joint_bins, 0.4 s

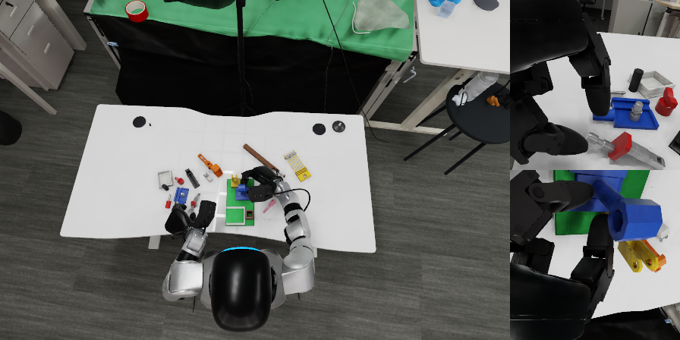R joints -36 -14 24 56 -29 -30 10, 319 -3 50, -27 56 -78, 78 60 17, 17, tips 5 74 132, 3 99 127, -42 45 65. L joints 9 22 -23 -20 -1 70 63, 233 219 44, 38 0 -92, -61 -75 -25, 26, tips 14 -68 126, 13 -101 131, -36 -43 61. Camera -3 -33 1091, 36 0 -93, -2 -100 0

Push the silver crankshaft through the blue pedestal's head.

128 128 128 128 128 128 128 61 128 128 128 128 128 128 128 128 128 126 127 128 139 129 120 127 59 128 128 128 128 128 128 128 128 128
